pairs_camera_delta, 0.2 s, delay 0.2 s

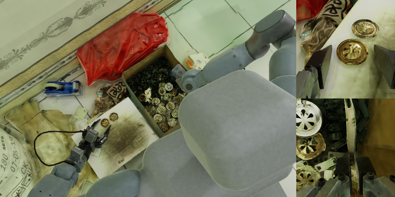R 166 -57 1513, -2 2 100, 72 -70 3, 7. L -188 109 1390, 41 -62 67, 88 46 -12, 52. Camera 1479, 0 -25 -97

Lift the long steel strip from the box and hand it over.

R: position x=-1 y=-1 z=-22 grip=-7 | L: position x=-3 y=+1 z=-11 rotation rx=+0.1 ry=+0.0 rz=+0.1 grip=+1
